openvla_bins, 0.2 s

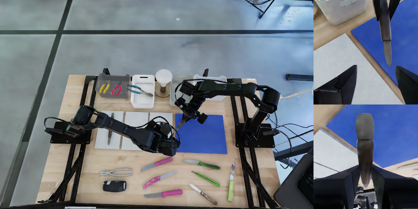R 153 81 998, -34 72 60, 76 59 -27, 19. L 59 138 936, 46 -19 87, 76 59 -27, 44. Camera 1024, 0 -43 -90

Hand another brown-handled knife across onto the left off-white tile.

124 133 127 126 128 133 0 134 128 129 127 129 130 141
